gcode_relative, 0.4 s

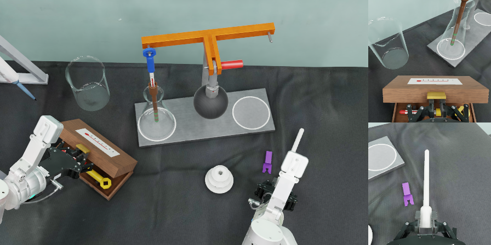R 500 -170 54, 71 -26 -65, -36 -93 -2, 19. L 530 276 94, 68 -44 -59, -54 -84 1, 10. Camera 106 15 1126, 45 3 -89, 7 -100 0

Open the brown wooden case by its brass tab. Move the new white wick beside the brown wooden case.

T1 G91 G1 X-15.8 Y55.3 Z21.8 A2.4 B-2.1 C30.5 S6.2
T2 G91 G1 X44.2 Y-29.2 Z13.3 A8.7 B13.3 C1.3 S10.1
